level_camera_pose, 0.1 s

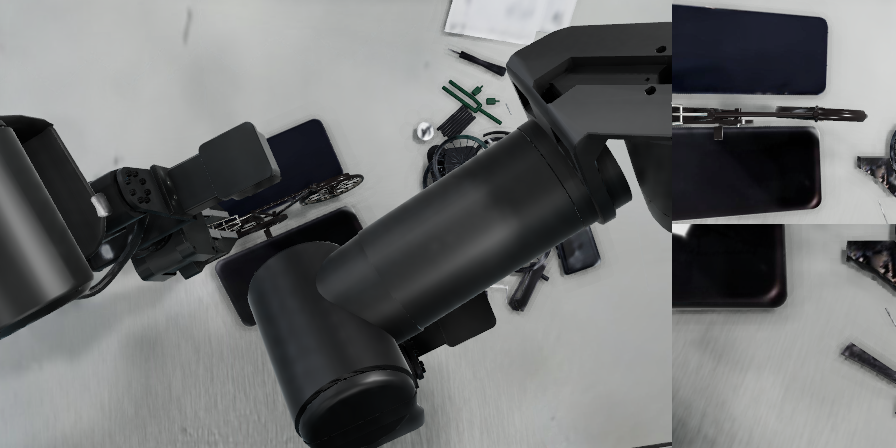R -8 832 28, -11 97 24, 40 26 -88, 0. L -114 782 116, 31 95 10, 40 -4 -91, 16. Camera 878, 0 99 15, 100 0 0
R498708257489597524540526412000 L471696279531595510540496409016

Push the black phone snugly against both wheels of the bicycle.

L471696279531595510540497409000
